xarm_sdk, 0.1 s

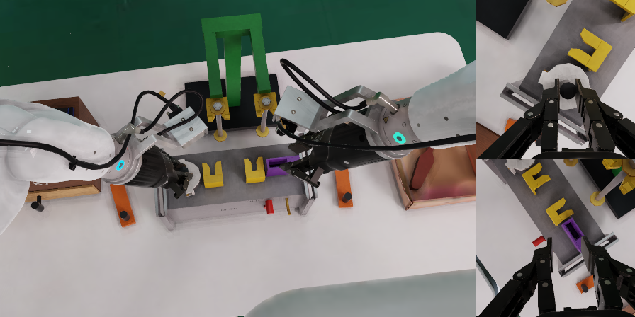R 505 -81 269, 21 37 -91, 87 -49 0, 33. L 526 107 171, 20 -28 -94, -82 -57 -1, 18. Camera 253 27 980, 34 -3 -94, -8 -100 0
right.set_servo_cartesian([504.8, -81.3, 269.3, -180.0, -25.1, 60.5])
right.set_gripper_position(274)
left.set_servo_cartesian([526.4, 106.7, 170.6, -179.4, -20.2, -55.7])
left.set_gripper_position(151)

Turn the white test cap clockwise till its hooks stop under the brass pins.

right.set_servo_cartesian([505.0, -81.3, 269.4, -180.0, -25.2, 60.6])
right.set_gripper_position(282)
left.set_servo_cartesian([525.8, 105.9, 170.4, -180.1, -20.4, -63.9])
left.set_gripper_position(0)
